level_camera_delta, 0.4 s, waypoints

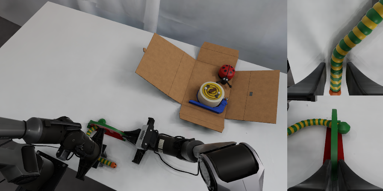R -61 712 239, -88 35 32, 34 -1 94, 8. L -145 714 156, 23 97 -9, 33 1 94, 25. Camera 732, 0 87 49, 100 0 0

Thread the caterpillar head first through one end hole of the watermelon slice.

R500500500500500500492 L497499500501501499501
